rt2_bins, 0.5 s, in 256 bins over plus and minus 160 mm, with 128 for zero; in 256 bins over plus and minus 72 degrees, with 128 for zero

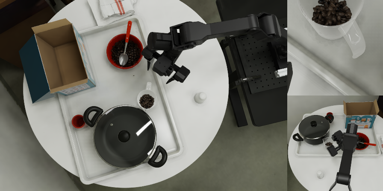R 559 -1 151, 43 36 -83, 65 -76 1, 85. Camera 663 213 1138, -3 -15 -99, -97 23 -1

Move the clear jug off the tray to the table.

0 146 142 87 128 128 130 3
